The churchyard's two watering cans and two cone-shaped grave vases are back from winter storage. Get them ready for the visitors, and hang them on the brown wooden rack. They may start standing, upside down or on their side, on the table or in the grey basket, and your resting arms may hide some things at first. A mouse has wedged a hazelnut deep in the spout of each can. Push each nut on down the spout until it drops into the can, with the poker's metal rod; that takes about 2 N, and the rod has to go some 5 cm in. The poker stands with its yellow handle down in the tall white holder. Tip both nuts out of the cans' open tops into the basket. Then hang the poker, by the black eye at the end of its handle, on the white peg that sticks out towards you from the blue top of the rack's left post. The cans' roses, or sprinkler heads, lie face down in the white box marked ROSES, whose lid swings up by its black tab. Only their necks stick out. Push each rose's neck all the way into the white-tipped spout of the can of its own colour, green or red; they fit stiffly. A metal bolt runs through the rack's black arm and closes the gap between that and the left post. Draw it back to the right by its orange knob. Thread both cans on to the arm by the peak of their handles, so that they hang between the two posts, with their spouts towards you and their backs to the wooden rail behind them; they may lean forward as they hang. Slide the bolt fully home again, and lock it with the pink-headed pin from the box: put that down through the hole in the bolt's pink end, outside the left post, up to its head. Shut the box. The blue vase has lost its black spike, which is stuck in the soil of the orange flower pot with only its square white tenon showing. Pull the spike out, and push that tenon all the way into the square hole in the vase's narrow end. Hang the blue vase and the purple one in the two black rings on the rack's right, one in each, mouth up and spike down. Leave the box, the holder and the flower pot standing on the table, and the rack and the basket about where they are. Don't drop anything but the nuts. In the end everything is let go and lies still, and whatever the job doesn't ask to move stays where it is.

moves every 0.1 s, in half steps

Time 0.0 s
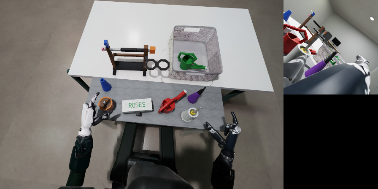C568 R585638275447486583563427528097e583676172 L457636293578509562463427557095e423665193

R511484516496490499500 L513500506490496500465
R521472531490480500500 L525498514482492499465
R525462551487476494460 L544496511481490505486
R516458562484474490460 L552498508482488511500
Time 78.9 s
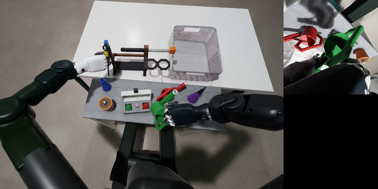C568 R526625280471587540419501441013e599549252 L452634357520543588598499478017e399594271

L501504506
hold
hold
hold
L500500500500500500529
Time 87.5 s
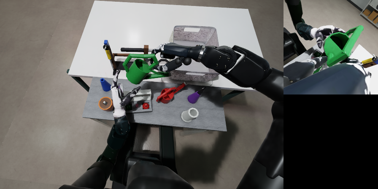C568 R510598318424559472446467577013e599573268 L487613311569457559427454551089e454674224

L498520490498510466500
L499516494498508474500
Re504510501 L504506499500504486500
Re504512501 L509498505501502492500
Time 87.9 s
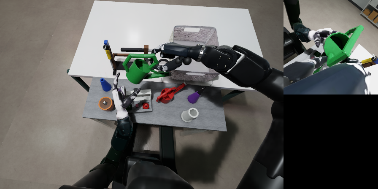C568 R510597318424559473446467577013e599573268 L487615310564448556424465555089e458675221

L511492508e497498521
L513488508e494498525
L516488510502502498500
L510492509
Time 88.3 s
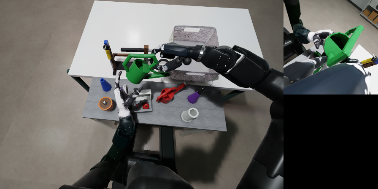C568 R510597318424559472446467577013e599574268 L489614311563446555424467556089e458674224

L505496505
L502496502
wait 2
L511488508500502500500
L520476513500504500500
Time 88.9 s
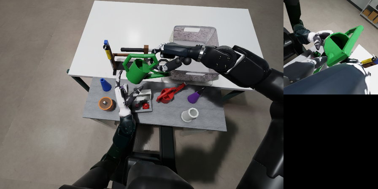C568 R510597318424559472446467577013e599574268 L489614312564447556424468556089e458674225

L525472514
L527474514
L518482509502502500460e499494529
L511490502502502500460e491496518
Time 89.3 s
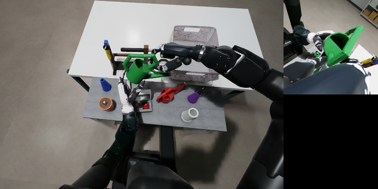C568 R510597318424559472446467577013e599574268 L493610314564446554424468557073e461673230

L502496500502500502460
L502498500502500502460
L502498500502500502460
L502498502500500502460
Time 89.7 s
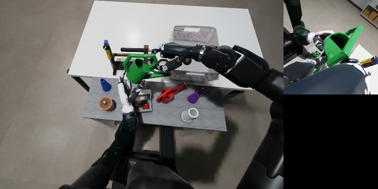C568 R510597318424559472446467577013e599574268 L493610314564446554424468557071e460673231

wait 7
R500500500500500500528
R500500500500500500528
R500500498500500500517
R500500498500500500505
